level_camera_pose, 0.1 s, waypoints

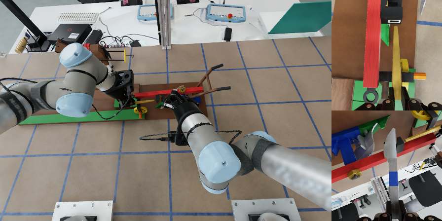R 13 455 271, -27 48 83, -92 -39 -7, 13. L -184 572 304, 26 97 4, 12 1 -99, 14. Camera 696, -4 91 41, 100 5 0
R503614318473548583408461493013 L454643326526597504512501401014

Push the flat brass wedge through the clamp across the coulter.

R498615316473546584409459493000 L454643326527596504513500401000
